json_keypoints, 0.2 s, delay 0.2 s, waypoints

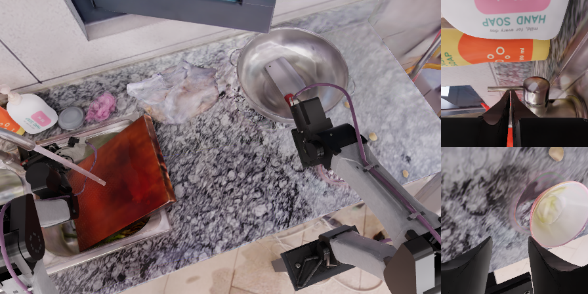R 238 -368 105, 32 -37 -87, -16 -93 33, 40. L 553 389 66, 96 27 -6, -6 0 -100, 1. Camera 46 -25 859, 37 -13 -92, -34 -94 0
{"right": {"points": [198.9, -324.0, 209.6, 242.4, -340.3, 95.0, 232.8, -396.3, 115.0]}, "left": {"points": [437.5, 357.3, 72.8, 552.3, 389.3, 55.1, 553.7, 389.2, 76.4]}}

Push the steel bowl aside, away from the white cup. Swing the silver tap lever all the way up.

{"right": {"points": [183.4, -340.4, 205.0, 209.1, -363.6, 86.3, 213.0, -416.8, 112.4]}, "left": {"points": [449.6, 362.2, 79.0, 565.4, 391.5, 63.1, 566.3, 391.7, 84.9]}}
